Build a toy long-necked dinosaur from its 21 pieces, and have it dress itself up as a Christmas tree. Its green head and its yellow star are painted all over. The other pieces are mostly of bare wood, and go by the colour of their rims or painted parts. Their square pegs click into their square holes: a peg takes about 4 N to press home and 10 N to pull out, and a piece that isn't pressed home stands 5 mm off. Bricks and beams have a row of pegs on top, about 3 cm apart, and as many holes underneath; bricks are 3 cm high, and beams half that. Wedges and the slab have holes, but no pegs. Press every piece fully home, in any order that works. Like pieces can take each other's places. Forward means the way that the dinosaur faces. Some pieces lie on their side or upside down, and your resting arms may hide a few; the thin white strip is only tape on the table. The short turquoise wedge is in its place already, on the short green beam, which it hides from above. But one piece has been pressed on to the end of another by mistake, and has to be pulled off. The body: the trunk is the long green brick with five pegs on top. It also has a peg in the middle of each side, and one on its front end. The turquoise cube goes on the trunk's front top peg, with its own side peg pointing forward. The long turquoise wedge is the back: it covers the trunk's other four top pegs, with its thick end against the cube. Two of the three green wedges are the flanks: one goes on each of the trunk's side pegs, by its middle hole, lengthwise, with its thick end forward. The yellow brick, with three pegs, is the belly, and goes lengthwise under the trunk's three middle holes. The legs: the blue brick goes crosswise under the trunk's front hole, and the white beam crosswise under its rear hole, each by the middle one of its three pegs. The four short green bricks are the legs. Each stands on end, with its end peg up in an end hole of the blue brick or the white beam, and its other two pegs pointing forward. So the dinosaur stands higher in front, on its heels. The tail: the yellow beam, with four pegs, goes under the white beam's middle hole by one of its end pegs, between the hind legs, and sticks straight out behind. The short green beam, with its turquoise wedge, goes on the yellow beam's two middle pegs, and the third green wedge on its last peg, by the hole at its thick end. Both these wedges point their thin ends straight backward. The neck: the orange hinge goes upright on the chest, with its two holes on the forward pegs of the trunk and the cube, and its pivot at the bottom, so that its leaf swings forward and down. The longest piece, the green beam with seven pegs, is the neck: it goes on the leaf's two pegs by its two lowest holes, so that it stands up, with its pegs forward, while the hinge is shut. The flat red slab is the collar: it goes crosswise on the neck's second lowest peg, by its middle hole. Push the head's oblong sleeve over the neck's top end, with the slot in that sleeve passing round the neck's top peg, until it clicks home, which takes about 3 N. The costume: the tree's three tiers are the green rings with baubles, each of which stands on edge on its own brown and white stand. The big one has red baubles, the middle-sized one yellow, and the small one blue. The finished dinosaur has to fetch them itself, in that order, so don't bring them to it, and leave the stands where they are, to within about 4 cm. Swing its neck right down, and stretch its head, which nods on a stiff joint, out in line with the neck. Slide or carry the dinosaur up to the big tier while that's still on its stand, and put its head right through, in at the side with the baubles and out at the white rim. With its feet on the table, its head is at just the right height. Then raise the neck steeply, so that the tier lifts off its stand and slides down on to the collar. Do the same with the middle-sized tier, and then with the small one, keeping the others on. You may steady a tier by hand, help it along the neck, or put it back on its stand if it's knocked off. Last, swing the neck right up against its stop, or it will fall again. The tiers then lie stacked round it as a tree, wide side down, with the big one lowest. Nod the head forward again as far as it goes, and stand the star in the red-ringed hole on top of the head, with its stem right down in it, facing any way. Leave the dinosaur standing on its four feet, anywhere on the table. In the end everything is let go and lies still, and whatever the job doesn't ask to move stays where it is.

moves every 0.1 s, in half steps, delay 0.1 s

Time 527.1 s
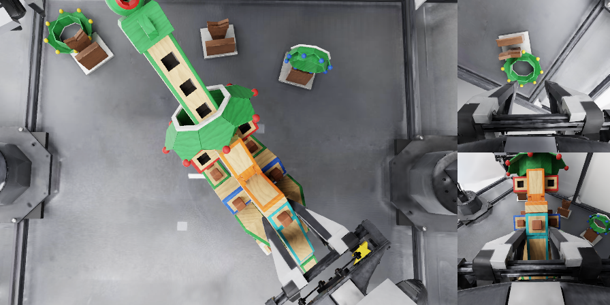C585 R516603243443536573579500562031 L409644322505600495418501443043

L480510476487458497500
L485516487489462496500
L490526502487462497500
L494530511489462496500
